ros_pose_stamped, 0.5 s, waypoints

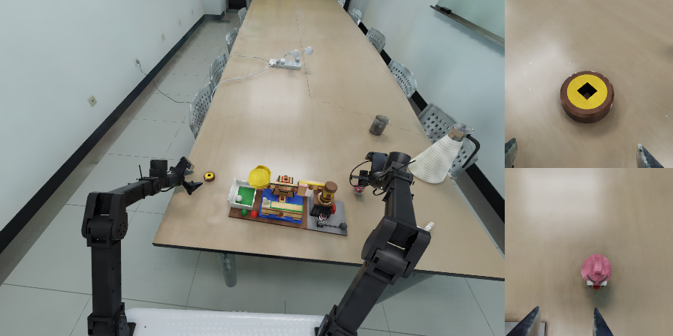R 498 -521 152, 65 -9 -75, -16 -99 -2, 33. L 571 186 46, 57 -64 -52, -75 -66 -3, 78. Camera -64 -69 820, 67 0 -74, 2 -100 2
right_pose: {position: {x: 0.4984, y: -0.5211, z: 0.1523}, orientation: {x: 0.932, y: -0.076, z: 0.353, w: 0.021}}
right_gripper: {position: 0.0331}
left_pose: {position: {x: 0.5709, y: 0.1859, z: 0.0460}, orientation: {x: 0.790, y: -0.365, z: 0.453, w: 0.193}}
left_gripper: {position: 0.0781}

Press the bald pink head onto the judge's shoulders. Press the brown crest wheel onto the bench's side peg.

right_pose: {position: {x: 0.4949, y: -0.5444, z: 0.1247}, orientation: {x: 0.921, y: -0.065, z: 0.383, w: 0.027}}
left_pose: {position: {x: 0.5742, y: 0.1760, z: 0.0426}, orientation: {x: 0.786, y: -0.367, z: 0.455, w: 0.203}}
left_gripper: {position: 0.0792}
